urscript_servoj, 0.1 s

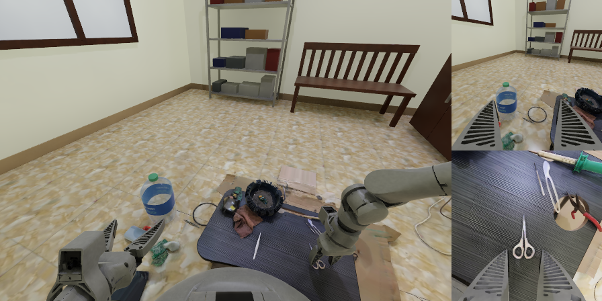R joints 56 -63 -151 -109 132 -28 -33, 370 -329 30, 5 0 -100, 3 -100 0, 63. L joints 127 -4 -8 -164 -6 16 -6, 341 254 294, 94 -1 -34, 0 -100 3, 119. Base. Camera 37 26 727, 84 -1 -55, -1 -100 1
servoj([0.9831, -1.1081, -2.6321, -1.8946, 2.2994, -0.4869, -0.5745]) # right
rq_move(121) # right
servoj([2.2249, -0.0722, -0.1329, -2.8619, -0.1098, 0.2820, -0.1107]) # left
rq_move(2) # left
set_base([0.000, 0.000, 0.0000])

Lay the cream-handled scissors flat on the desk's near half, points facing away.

servoj([0.9670, -1.0934, -2.6259, -1.8791, 2.2994, -0.4812, -0.5660]) # right
rq_move(119) # right
set_base([0.000, 0.000, -0.0003])
